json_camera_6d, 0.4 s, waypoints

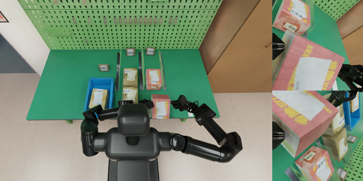R 300 103 1268, -61 -13 78, 55 -78 30, 0. L 116 95 1270, 61 -23 76, 33 94 2, 0. Camera 1337, 1 -50 -86
{"right": {"position": [0.300, 0.103, 1.268], "rotation": [-0.570, -0.611, -0.549, 0.551, -0.780, 0.296], "gripper": 0.000}, "left": {"position": [0.116, 0.095, 1.270], "rotation": [0.718, -0.240, -0.654, 0.332, 0.943, 0.018], "gripper": 0.000}}

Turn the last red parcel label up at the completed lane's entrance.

{"right": {"position": [0.269, 0.091, 1.291], "rotation": [-0.553, -0.650, -0.521, 0.470, -0.760, 0.449], "gripper": 0.000}, "left": {"position": [0.104, 0.091, 1.278], "rotation": [0.751, -0.373, -0.544, 0.396, 0.915, -0.081], "gripper": 0.000}}
